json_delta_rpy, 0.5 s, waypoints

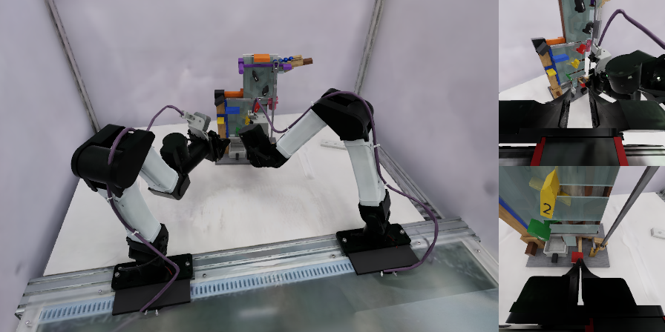R 403 -45 81, 95 -15 -27, -15 -99 2, 0. L 314 86 198, 71 -69 16, -70 -72 0, 36. Camera -472 137 727, 76 -14 -63, -17 -98 0

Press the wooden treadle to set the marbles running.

{"right": {"position": {"x": 3.0, "y": 2.0, "z": -28.4}, "rotation": {"roll": 0.4, "pitch": -0.4, "yaw": 0.0}}}
